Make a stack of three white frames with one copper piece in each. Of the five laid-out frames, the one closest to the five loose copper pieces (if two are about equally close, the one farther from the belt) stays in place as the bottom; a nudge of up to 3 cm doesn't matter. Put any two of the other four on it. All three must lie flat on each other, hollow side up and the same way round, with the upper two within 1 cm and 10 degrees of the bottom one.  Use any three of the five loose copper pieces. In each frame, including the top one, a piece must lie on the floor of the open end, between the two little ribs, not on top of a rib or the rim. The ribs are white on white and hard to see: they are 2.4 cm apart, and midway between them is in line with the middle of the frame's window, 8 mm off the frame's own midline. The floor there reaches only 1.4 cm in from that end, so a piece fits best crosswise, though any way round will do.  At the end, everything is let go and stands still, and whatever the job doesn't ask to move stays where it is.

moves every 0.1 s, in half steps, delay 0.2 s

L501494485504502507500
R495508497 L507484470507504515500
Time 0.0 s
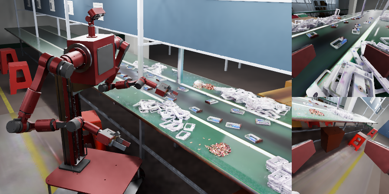C520 R479694593589536472483469407092e334676617 L563694789589536471469500405092e427688834 E500552

R495508497 L510478453514506531500
R497506499 L511478444522508548500
R497506499 L515472443522510549500
R496506499 L513470443524512549500
R498504501 L512470448525512551500
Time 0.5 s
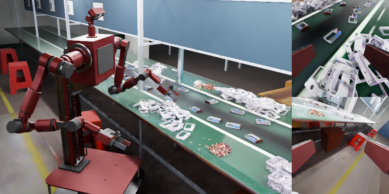C520 R479694593589535472483469407092e335676617 L563692780572564474464503407092e453690827 E500552

L514468451523510551500
L515466449523510551500
L514466445525512551500
L511468444521510546500
L509470444518508542500
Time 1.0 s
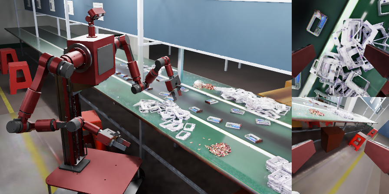C520 R479694593589536472483469406092e334676617 L564688766527596489452503412092e499676805 E500552

L508478460513506527500
L508482472506504513500
L506488485
L503496497
L502496499
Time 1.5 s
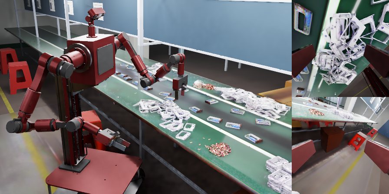C520 R478694593589536472483469407092e334676617 L565683755500600500447500415092e515659789 E500552

L502496499
L504496499
L504494499
hold
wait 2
B503497495
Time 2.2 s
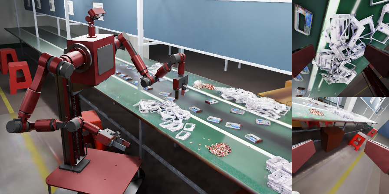C520 R478694593589536472483469407092e334676618 L565683755500600500447500415092e516658788 E500552

B507493490
B510490486
B512487484
B513486482
B513486481
B514486481
B514486481
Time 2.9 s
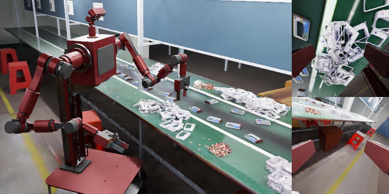C520 R476694587588536469480469407092e333676616 L568683747500600500444500417092e519658782 E500552

B514486481
B513486481
B513486481
B513486481
B513486480
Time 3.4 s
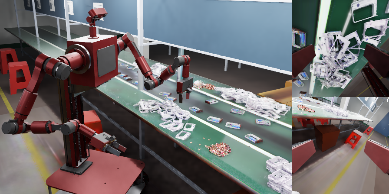C520 R473694579587536466476469408092e331676614 L571683734500600500441500419092e524658771 E500552

B513486480
B513486481
B513486481
B514486481
B514486481
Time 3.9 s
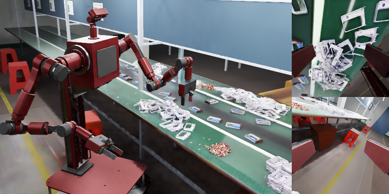C520 R469694570585536462472469409092e328676612 L574683722500600500437500422092e528658761 E500552

B514486481
B513486481
B513486481
B513486481
B513486481
